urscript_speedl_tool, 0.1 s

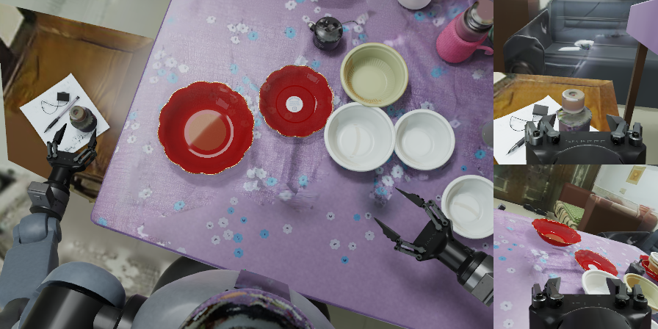R 268 1056 122, -69 34 64, 53 -37 76, 68. L -420 1367 354, 17 35 92, 98 -2 -18, 77. Camera 1186, 0 98 19, 100 0 0

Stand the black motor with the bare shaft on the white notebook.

speedl(in_tool([0.000, 0.000, 0.000, 0.00, 0.00, 0.00]), a=5) # right
rq_move(89) # right
speedl(in_tool([0.228, 0.087, 0.012, -0.62, -0.08, 0.04]), a=5) # left
rq_move(64) # left
